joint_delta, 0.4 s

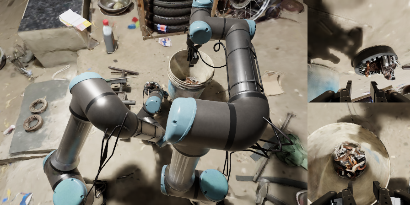R joints 77 -82 82 -90 -90 -103, 566 -271 329, 0 1 -100, -100 0 0, 43. L joints 34 -52 114 -197 -55 -12, 609 -113 70, 79 -15 -59, 36 90 26, 39. Camera -120 -47 1004, 56 -2 -83, -7 -100 -2

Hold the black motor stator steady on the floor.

R500500500500500500499 L505512491492497505499
